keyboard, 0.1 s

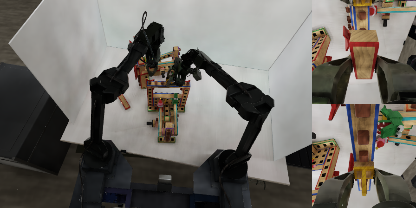R 67 757 566, -47 88 0, -3 -1 -100, 30. L -16 697 582, -10 97 -20, -6 -21 -98, 31. Camera 996, 1 87 50, 100 -1 0

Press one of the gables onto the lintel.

R> s1 x30 L> d1 f2 x31
